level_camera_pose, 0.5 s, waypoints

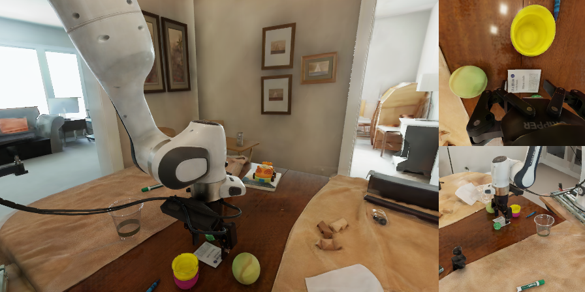R -32 420 470, -1 100 0, -84 -1 55, 89. Camera 435, 0 27 96, 100 1 0
R492605367499600500416499555089

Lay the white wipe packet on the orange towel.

R493607368500600499417500556089
